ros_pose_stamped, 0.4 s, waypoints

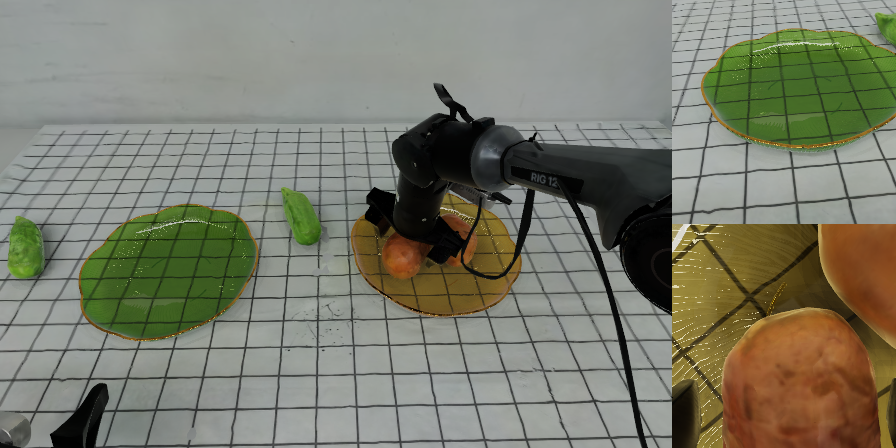R 434 -94 38, 26 -5 -96, -62 -78 -13, 78. L 172 285 134, 94 -6 -34, -9 -99 -6, 102. Camera 13 20 503, 71 -1 -71, -2 -100 0
right_pose: {position: {x: 0.4343, y: -0.0938, z: 0.0381}, orientation: {x: -0.933, y: 0.333, z: -0.133, w: 0.021}}
right_gripper: {position: 0.0781}
left_pose: {position: {x: 0.1718, y: 0.2851, z: 0.1338}, orientation: {x: -0.817, y: 0.053, z: -0.575, w: 0.000}}
left_gripper: {position: 0.1016}

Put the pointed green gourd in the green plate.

right_pose: {position: {x: 0.4294, y: -0.0982, z: 0.0578}, orientation: {x: -0.932, y: 0.334, z: -0.141, w: 0.027}}
right_gripper: {position: 0.0791}
left_pose: {position: {x: 0.1766, y: 0.2887, z: 0.1329}, orientation: {x: -0.843, y: 0.044, z: -0.535, w: 0.004}}
left_gripper: {position: 0.0836}
